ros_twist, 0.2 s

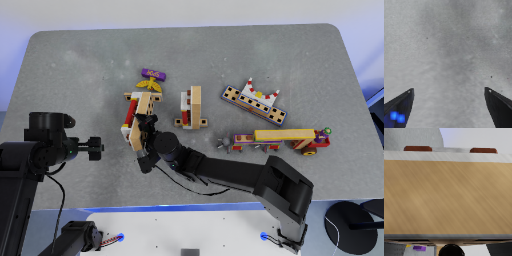R 331 150 162, 72 65 -22, 26 4 96, 63. L 241 300 197, 42 0 -91, -1 -100 -1, 74. Camera 5 -8 847, 41 0 -91, -1 -100 0

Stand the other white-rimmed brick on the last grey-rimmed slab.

right_twist: {linear: {x: -0.036, y: -0.060, z: -0.004}, angular: {x: 0.00, y: 0.67, z: 0.16}}
right_gripper: {position: 0.022}
left_twist: {linear: {x: 0.001, y: -0.009, z: 0.000}, angular: {x: -0.02, y: -0.04, z: -0.06}}
left_gripper: {position: 0.075}
